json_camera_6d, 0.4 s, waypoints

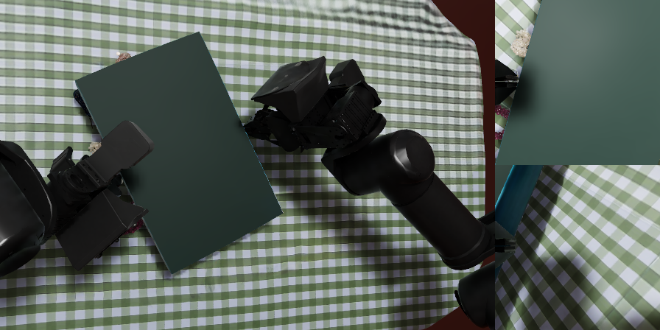R 8 -68 832, -65 3 76, 52 75 41, 0. L -216 24 757, 6 -14 99, 66 75 6, 0. Camera 867, 31 -3 -95
{"right": {"position": [0.008, -0.068, 0.832], "rotation": [0.558, -0.662, 0.500, 0.519, 0.749, 0.412], "gripper": 0.000}, "left": {"position": [-0.216, 0.024, 0.757], "rotation": [0.750, -0.646, -0.141, 0.658, 0.750, 0.063], "gripper": 0.000}}

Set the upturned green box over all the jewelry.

{"right": {"position": [-0.057, -0.059, 0.805], "rotation": [0.570, -0.633, 0.524, 0.479, 0.774, 0.414], "gripper": 0.000}, "left": {"position": [-0.262, -0.002, 0.738], "rotation": [0.789, -0.591, -0.168, 0.605, 0.795, 0.048], "gripper": 0.000}}
